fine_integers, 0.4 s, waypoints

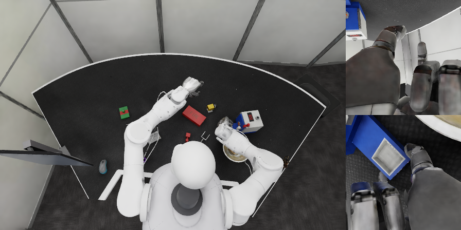R 501 -330 19, 7 -67 -73, -99 -11 0, 55, tips -58 -65 199, -56 -133 199, -28 -79 95, -8 -80 88, 11 -86 81. L 667 -85 272, 36 -41 -84, 84 -25 48, 30, tips -50 79 191, -49 119 191, -26 85 90, -5 87 85, 13 92 75. Camera 33 53 1293, 40 2 -92, 6 -100 0
50096,-33048,1858,18974,-16950,7406,5456,-5822,-6468,19854,-5570,-13259,19887,-2805,-7874,9473,-759,-8047,8843,1128,-8639,8091,66656,-8501,27208,21154,14567,875,3016,-4950,7944,19054,-4851,11914,19146,-2645,8463,9041,-499,8716,8462,1275,9210,7509

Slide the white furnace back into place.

50010,-31968,1850,19198,-16977,7295,4165,-5852,-6431,19854,-5556,-13225,19885,-2814,-7889,9456,-759,-8047,8843,1128,-8639,8091,66657,-8507,27218,21145,14569,871,3153,-4949,8013,19034,-4823,11841,19127,-2645,8464,9041,-498,8714,8464,1270,9217,7502
